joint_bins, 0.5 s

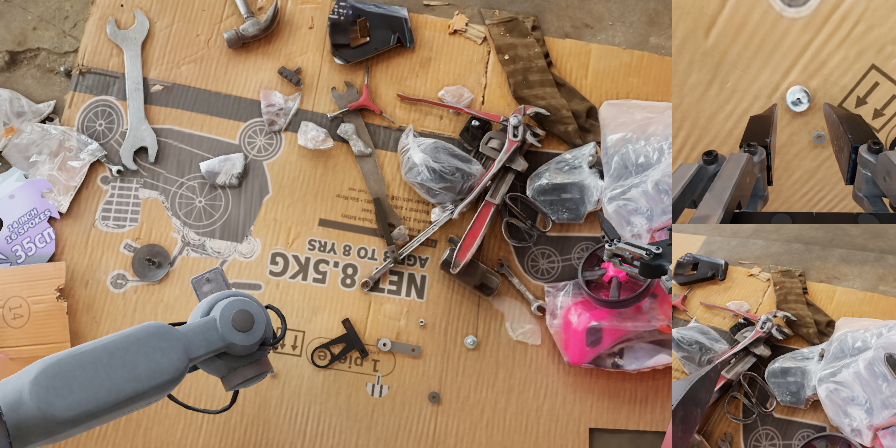R joints -95 54 38 107 28 -20 -13, 418 -322 250, 78 22 -58, 26 -96 -2, 101. L joints 49 -47 40 -97 -118 -1 -64, 217 173 43, 0 2 -100, 50 -87 -2, 30. Camera 126 42 1218, 24 2 -97, 6 -100 0

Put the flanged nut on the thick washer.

128 128 128 128 128 128 128 255 128 126 128 133 129 129 131 78
